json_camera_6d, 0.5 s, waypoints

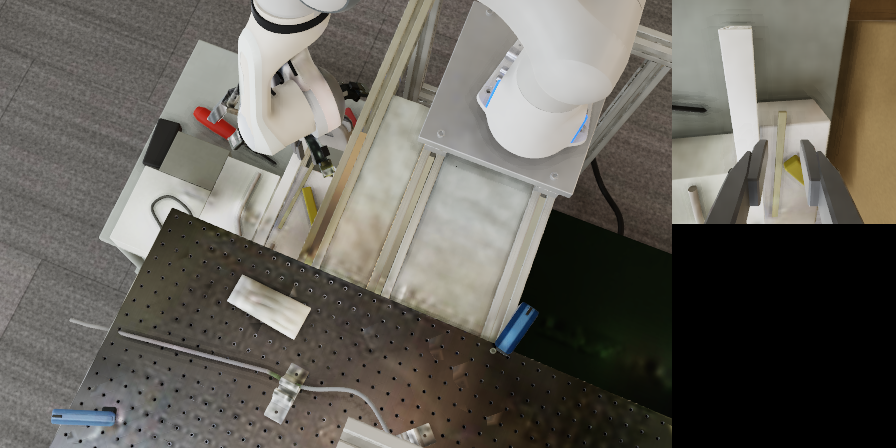R -56 -137 1654, 9 49 87, 92 30 -27, 25. Camera 1659, 0 -28 -96
{"arm": {"position": [-0.056, -0.137, 1.654], "rotation": [0.392, -0.818, 0.422, 0.915, 0.301, -0.267], "gripper": 0.025}}

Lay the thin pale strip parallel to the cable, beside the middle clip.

{"arm": {"position": [-0.047, -0.130, 1.662], "rotation": [0.401, -0.817, 0.415, 0.911, 0.304, -0.280], "gripper": 0.024}}
